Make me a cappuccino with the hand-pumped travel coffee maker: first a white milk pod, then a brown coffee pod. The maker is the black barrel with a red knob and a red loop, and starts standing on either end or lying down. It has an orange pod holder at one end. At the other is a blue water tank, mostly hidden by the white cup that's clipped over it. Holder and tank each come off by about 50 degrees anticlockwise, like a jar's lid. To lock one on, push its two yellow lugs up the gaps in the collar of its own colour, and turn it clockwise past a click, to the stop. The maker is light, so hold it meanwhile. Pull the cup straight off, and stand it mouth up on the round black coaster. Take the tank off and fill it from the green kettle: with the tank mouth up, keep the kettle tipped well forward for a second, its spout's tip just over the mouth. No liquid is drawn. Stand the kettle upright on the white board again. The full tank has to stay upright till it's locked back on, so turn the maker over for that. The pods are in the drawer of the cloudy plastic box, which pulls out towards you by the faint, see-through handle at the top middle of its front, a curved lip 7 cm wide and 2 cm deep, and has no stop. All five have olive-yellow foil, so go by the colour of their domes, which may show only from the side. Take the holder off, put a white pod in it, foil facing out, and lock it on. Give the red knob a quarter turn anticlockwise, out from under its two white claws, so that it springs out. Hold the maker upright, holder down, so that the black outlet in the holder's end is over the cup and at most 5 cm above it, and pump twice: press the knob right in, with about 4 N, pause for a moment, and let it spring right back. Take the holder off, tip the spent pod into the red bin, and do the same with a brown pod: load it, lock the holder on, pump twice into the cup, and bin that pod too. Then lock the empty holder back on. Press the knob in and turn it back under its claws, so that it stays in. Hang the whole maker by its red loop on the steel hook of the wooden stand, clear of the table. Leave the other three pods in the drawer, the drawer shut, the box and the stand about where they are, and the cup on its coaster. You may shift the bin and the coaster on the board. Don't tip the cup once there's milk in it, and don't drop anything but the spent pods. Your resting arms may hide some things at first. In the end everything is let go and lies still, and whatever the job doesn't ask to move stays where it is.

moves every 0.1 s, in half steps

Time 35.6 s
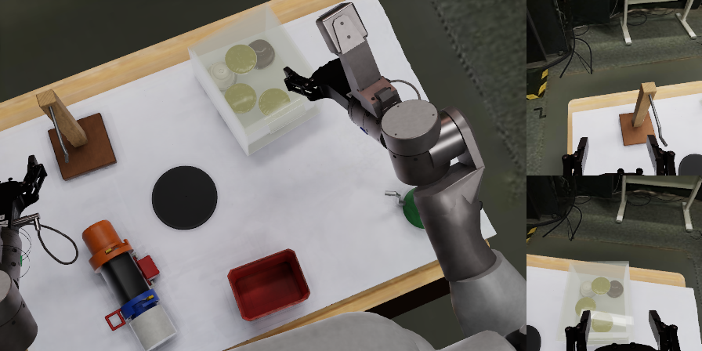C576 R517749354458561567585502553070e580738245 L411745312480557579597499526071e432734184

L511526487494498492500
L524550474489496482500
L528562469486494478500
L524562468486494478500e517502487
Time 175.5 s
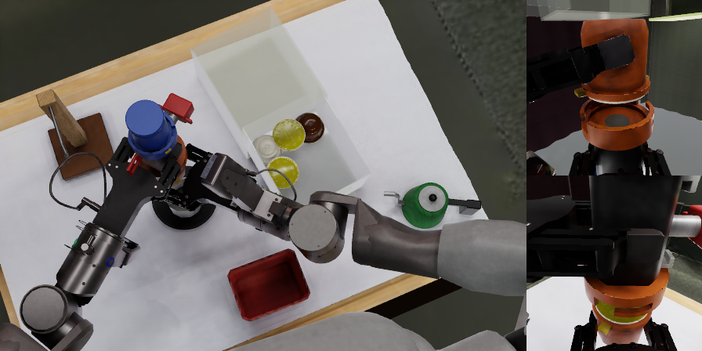C576 R462772319414528544545497589052e593727274 L465743322546500589411500546048e392699208

R547504463520496479490
R538506469513496486490
R539506467513498488490
R551504463521498482490
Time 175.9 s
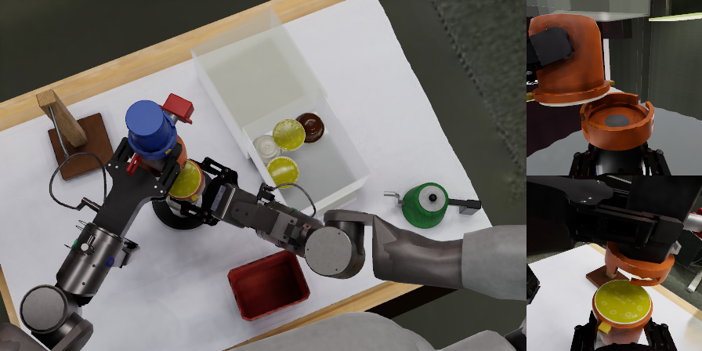C576 R470773313417531546542480589052e599724274 L464743322546501589411500546048e392699208

R539508467513496486490
R538506469513496486490
R551502463520498479490
R539506467512498485490
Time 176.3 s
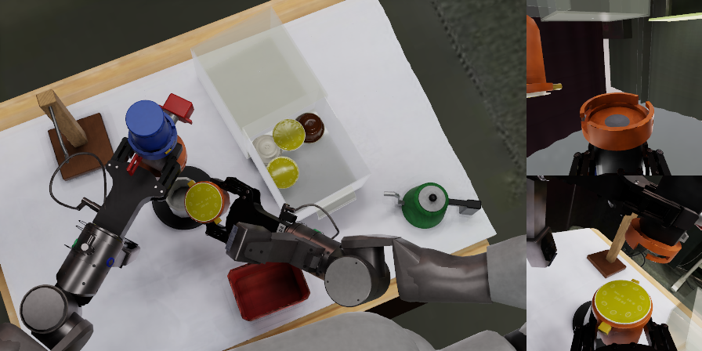C576 R479774306420536548536465586052e606720272 L464743322546501589411500546048e392699208

R539502467513496488490
R550500465522496480490
R539504467513498486490e525486483
R534500469510498489490e523488483
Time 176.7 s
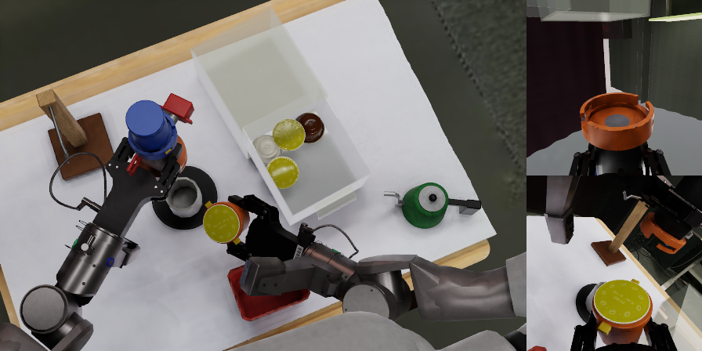C576 R486774300423538551530452582052e611716270 L465743322546501589411500546048e392699208

R541500472516498484490
R540500470513498486490
R524502481507498492490
R518500485506498494490
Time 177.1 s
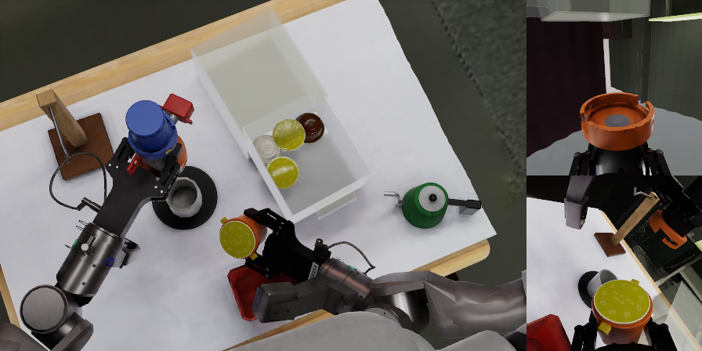C576 R492774295425539553525443578052e614714269 L465743322546501589411500546048e392700208

R521500488509500493490
R520500484507500492490
R517500487505500493490
R514498490504500495490
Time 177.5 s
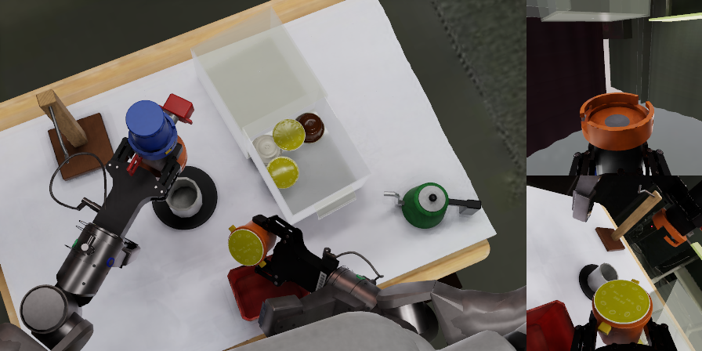C576 R496774293426540554521438575052e616713268 L465743322546501589411500546048e392700208

R513500492506500496490
R513500492506498496490
R514500490504498495490
R513500494
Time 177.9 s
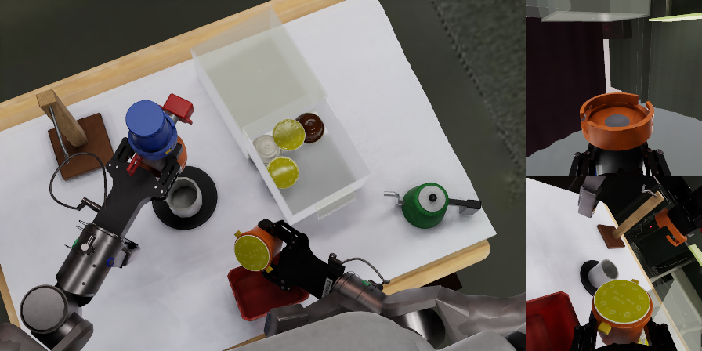C576 R498774291427541555519435574052e616711269 L465743322546501589411500546048e392700208

R508498496535482472490
R504498499570464446490
R499496504580456441490
R498496506579456443490
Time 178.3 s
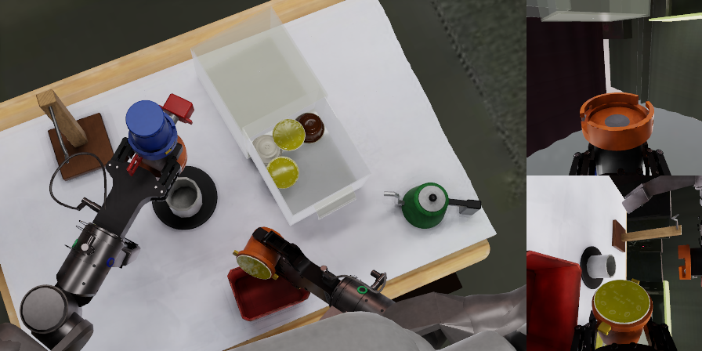C576 R498774290428541555480411541052e615710273 L465743322546501589411500546048e392700208

R499496508579456443490
R499496508580456441490
R497494509582456440490e477488543
R499492510590452436490e490490524
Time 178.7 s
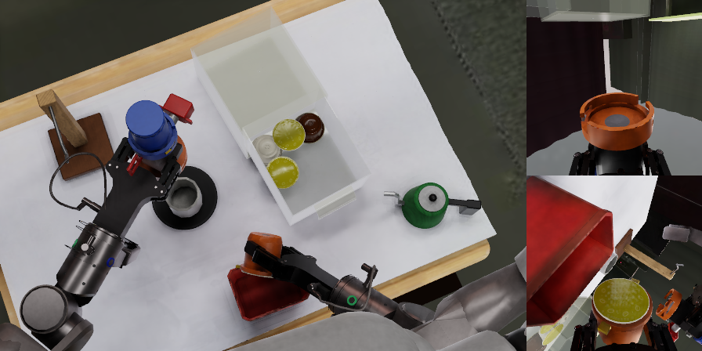C576 R498774289427542554440423477052e609708285 L465743322546501589411500546048e392700208

R504494512565468453490
R507494517541484474490
R501494509510498497490
hold
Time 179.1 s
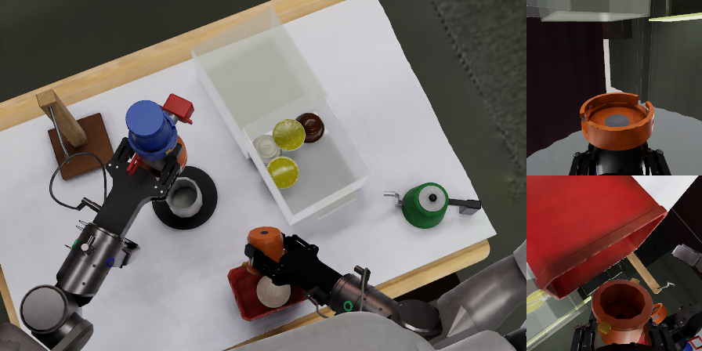C576 R498774291427541555433442455052e608707287 L465743322546501589411500546048e392700208

hold
hold
hold
hold
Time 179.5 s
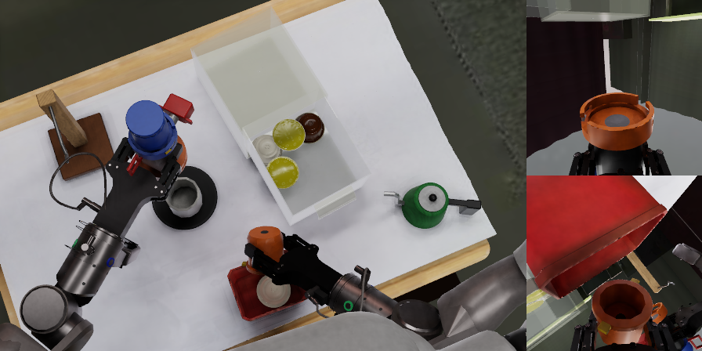C576 R499773291427540556433441455052e608707287 L465743322546501589411500546048e392700208

hold
R500500500465518526490
R500500500431538552490
R502498505422546560490
R503498503416552566490e540518427
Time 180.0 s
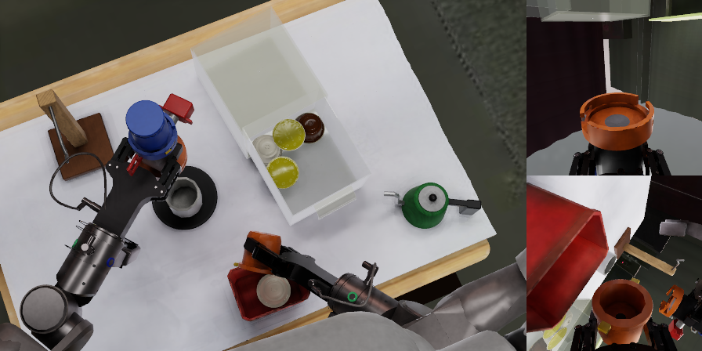C576 R497774290426541554449414496052e610708283 L465743322546501589411500546048e392700208

R506498506405558571490e544520411
R511498506400562575490e541516413
R514496509396564578490e534510421
R513496511399564577490e526508431
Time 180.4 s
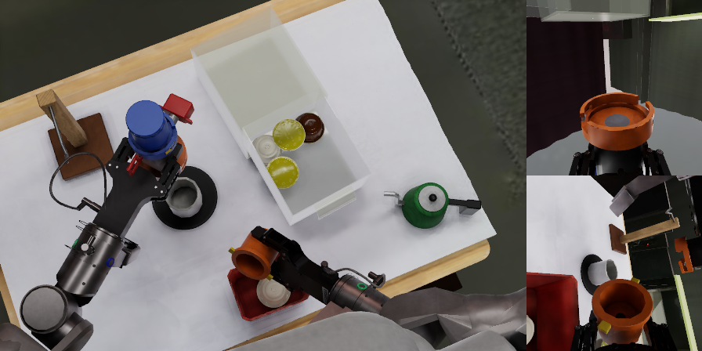C576 R497774290426541554501421562052e617710271 L465743322546501589411500546048e392700208

R542500514426542555490e535476461
R566504510459516532490
R554508508483504513490
R552512508485504512490
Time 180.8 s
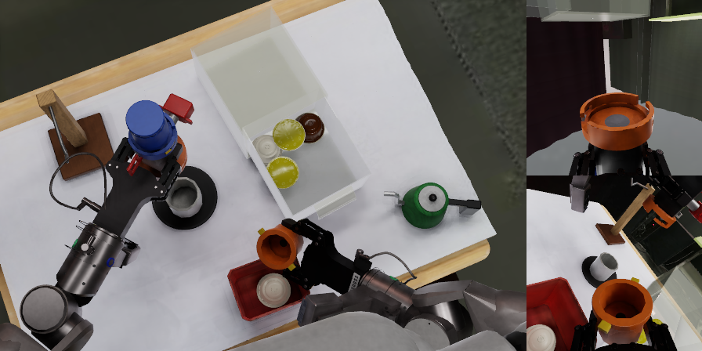C576 R506774291423539551527447580052e623703267 L465743322546501589411500546048e392700208

R561512507476504521490
R571534508471504522490
R564544505471504522490
R551558501474504521490
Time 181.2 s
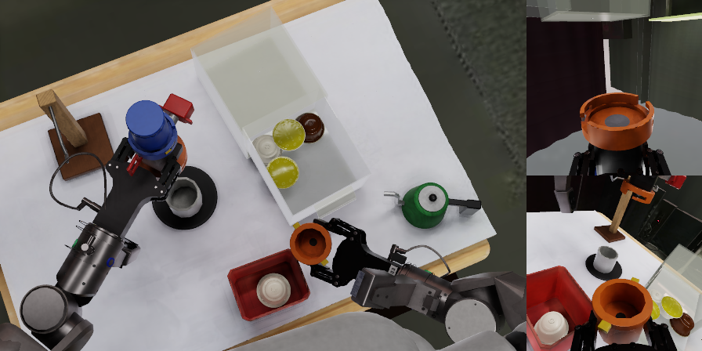C576 R518780292418534546537470588052e625699268 L465743322546501589411500546048e392700208

R539566497476504519490
R525552496483502513490
R520552496485502514490
R517554495482502515490
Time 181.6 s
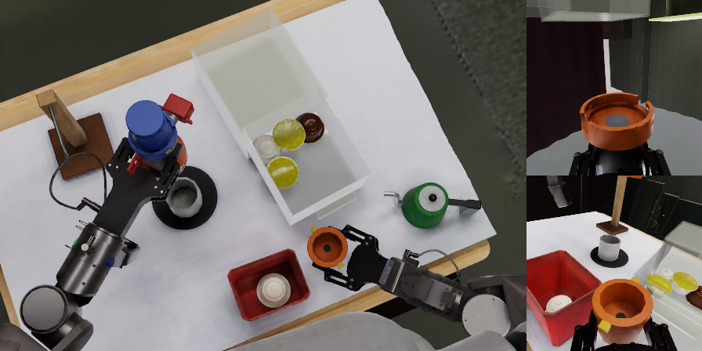C576 R523791291415530542541488591052e623704266 L465743322546501589411500546048e392700208

R516556497485502512490
R508532501491502507490
R506528502494502504490
R501524503
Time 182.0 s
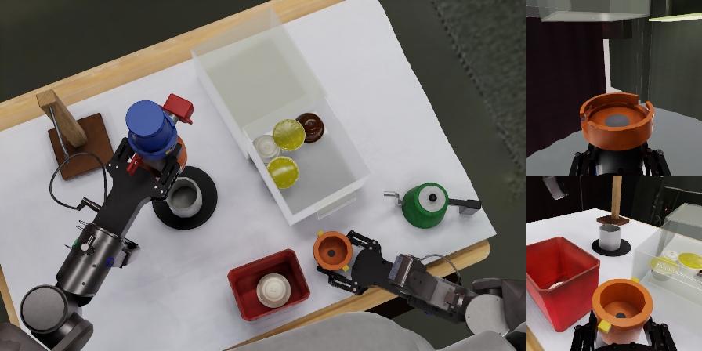C576 R525797290414529541542496591052e620709264 L465743322546501589411500546048e392700208

R501526503499500504490
R501518503
R503516503497502501490
R501514503
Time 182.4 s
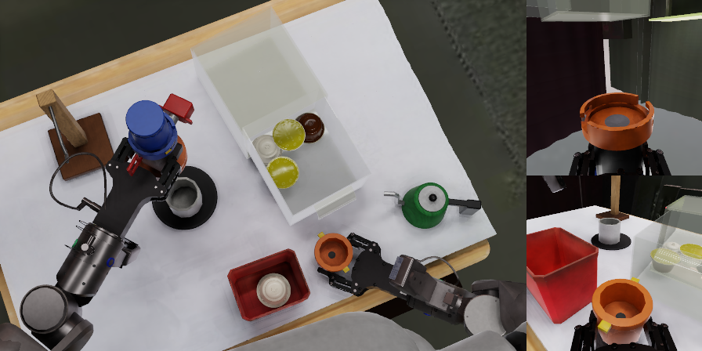C576 R526803290413528541542498591052e617713263 L465743322546501589411500546048e392700208

R499512502
R499510502e494510487
R499508502e496510486
R502508501
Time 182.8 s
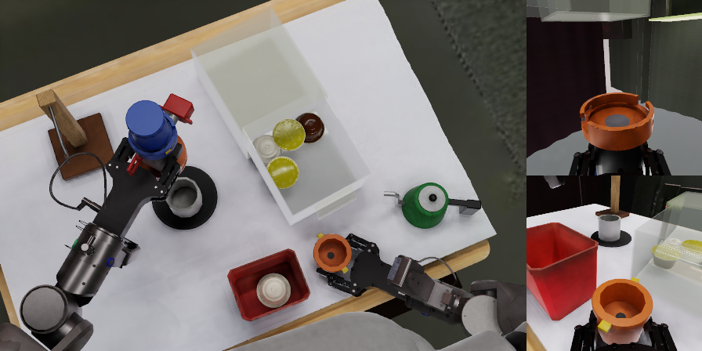C576 R525805290413528541542498591052e616715261 L465743322546501589411500546048e392700208

R502504501499500502518
R501500503499500502518
R501500503499500502514
hold
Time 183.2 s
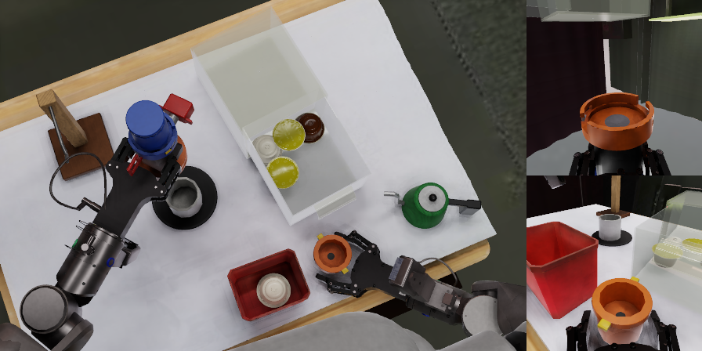C576 R526805290413528541542499591068e616715261 L465743322546501589411500546048e392700208

hold
hold
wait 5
R524488487
R549476475501500498500
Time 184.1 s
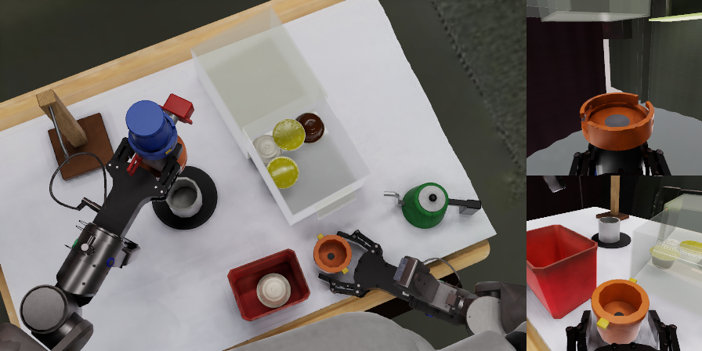C576 R528803289413527541542499591069e618713261 L465743322546501589411500546048e392700208

R559476470
R537446473501492492494
R517414474501486485494
R496410499502484482491
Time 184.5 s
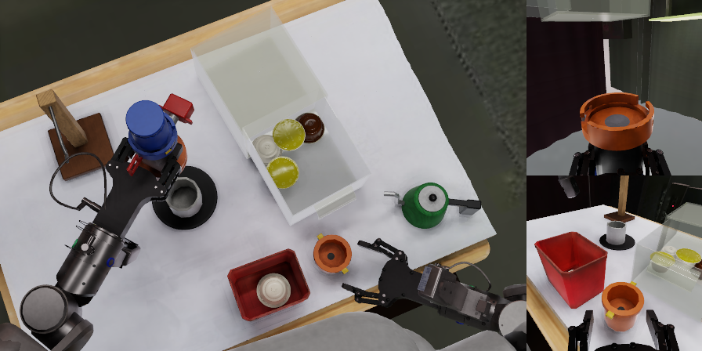C576 R535793285413532537538496593064e625701264 L465743322546501589411500546048e392700208

R479422518501482479494
R465440541500484481500
R458456553500488481500
R461468552500490483500
